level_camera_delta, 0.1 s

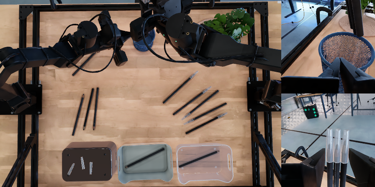R 13 581 284, -55 28 78, 83 19 52, 29. L -40 753 245, 85 39 35, 37 1 -93, 0. Camera 859, -1 100 4, 100 1 0

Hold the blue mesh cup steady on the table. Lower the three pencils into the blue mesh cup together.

R491498511500501501471 L499503500498499502500
